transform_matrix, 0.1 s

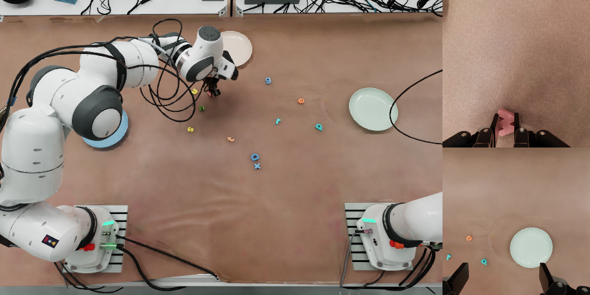R 597 -487 413, -2 -1 -100, -4 -100 1, 89. L 553 95 16, 0 0 -100, -93 -37 0, 22. Camera -36 52 1027, 32 1 -95, -1 -100 -1
right matrix: 0.999 -0.040 -0.025 0.597 -0.040 -0.999 -0.006 -0.487 -0.025 0.007 -1.000 0.413; gripper: 0.089
left matrix: 0.373 -0.928 -0.005 0.553 -0.928 -0.373 0.002 0.095 -0.004 0.004 -1.000 0.016; gripper: 0.022

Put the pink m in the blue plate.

left matrix: 0.379 -0.925 -0.005 0.550 -0.925 -0.379 0.002 0.101 -0.004 0.004 -1.000 0.051; gripper: 0.000
